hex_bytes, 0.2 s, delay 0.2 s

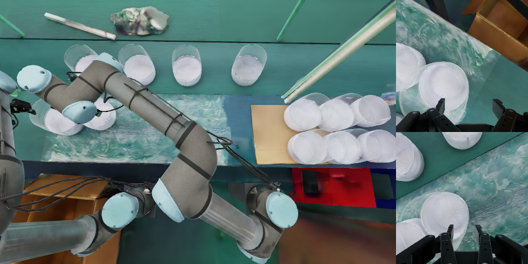R -469 719 262, -7 100 5, 89 9 -45, 44. L -768 713 232, 0 100 1, -87 0 -50, 88. Camera 910, 0 97 23, 100 0 0

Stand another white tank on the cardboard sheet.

7FF80585F7E08007FF7EA800800800800800800000
